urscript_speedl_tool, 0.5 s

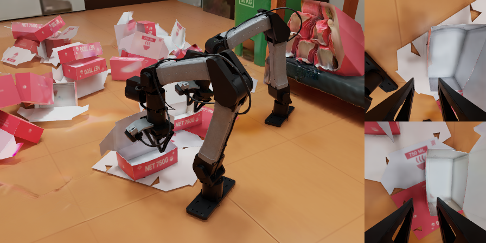R 37 624 1262, -35 94 1, -52 -20 83, 46. L -81 624 981, 0 100 2, -58 -2 81, 46. Camera 736, 0 48 88, 100 1 0

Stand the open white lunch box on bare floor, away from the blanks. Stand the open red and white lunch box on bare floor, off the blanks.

speedl(in_tool([0.000, -0.004, 0.069, 0.00, 0.00, 0.00]), a=5) # right
rq_move(152) # right
speedl(in_tool([0.000, -0.004, 0.068, 0.00, 0.00, 0.00]), a=5) # left
rq_move(153) # left
